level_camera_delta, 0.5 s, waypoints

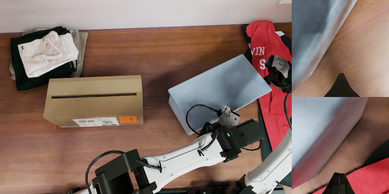R 445 711 352, -53 81 23, 44 4 90, 0. L 218 698 141, 18 92 34, 86 2 -51, 0. Camera 798, -2 93 38, 100 2 0

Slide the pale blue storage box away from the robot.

R478491488499502501500 L491497527502499501500
